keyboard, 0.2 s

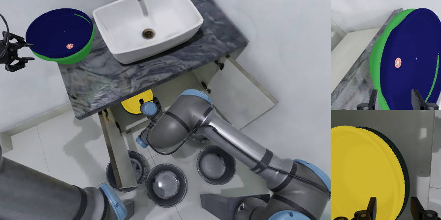R -151 1177 491, -20 91 37, 43 42 -80, 48. L -541 576 487, 21 74 65, 25 -68 69, 47. Camera 752, 0 93 38, 100 0 0

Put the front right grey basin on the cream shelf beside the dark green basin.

R> d2 r9 s3 i1 j1
